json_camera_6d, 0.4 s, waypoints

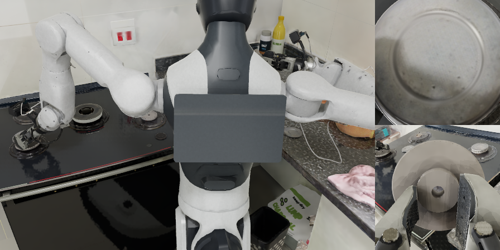R 277 -242 1355, -93 -26 27, 35 -34 87, 28. L -614 49 1440, -68 37 63, 46 -46 76, 94. Camera 856, 0 -84 -55
{"right": {"position": [0.277, -0.242, 1.355], "rotation": [0.134, -0.902, -0.410, 0.351, -0.344, 0.871], "gripper": 0.028}, "left": {"position": [-0.614, 0.049, 1.440], "rotation": [-0.570, -0.809, -0.143, 0.457, -0.456, 0.763], "gripper": 0.094}}

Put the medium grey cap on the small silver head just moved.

{"right": {"position": [0.277, -0.242, 1.355], "rotation": [0.131, -0.905, -0.404, 0.348, -0.339, 0.874], "gripper": 0.000}, "left": {"position": [-0.616, 0.014, 1.421], "rotation": [-0.562, -0.813, -0.155, 0.455, -0.460, 0.762], "gripper": 0.053}}
